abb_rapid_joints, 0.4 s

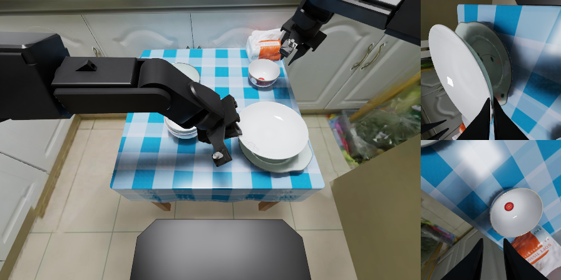R joints -80 25 87 -61 50 70 -43, 697 -197 123, 10 12 -99, 63 76 16, 25. L joints 69 -28 -94 111 -19 -43 -4, 457 -36 103, 10 -65 -75, -11 75 -66, 3. Torso joints 200. Base. Camera 218 26 489, 49 1 -87, 0 -100 -1
T_ROB_R: MoveAbsJ [-80.2,24.8,87.2,-61.3,49.8,69.9,-43.0], vmax, fine, tool0;
T_ROB_R: g_MoveTo 24.8;
T_ROB_L: MoveAbsJ [69.4,-27.9,-93.6,110.6,-18.6,-43.2,-4.2], vmax, fine, tool0;
T_ROB_L: g_MoveTo 3.5;
Set_torso [200.0];
Set_base [0.0,0.0,0.0];

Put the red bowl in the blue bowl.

T_ROB_R: MoveAbsJ [-80.2,24.8,87.2,-60.6,49.9,69.2,-42.8], vmax, fine, tool0;
T_ROB_R: g_MoveTo 25.4;
T_ROB_L: MoveAbsJ [67.4,-24.4,-93.6,107.8,-19.0,-42.7,-6.1], vmax, fine, tool0;
T_ROB_L: g_MoveTo 0.0;
Set_base [0.0,0.0,-0.1];
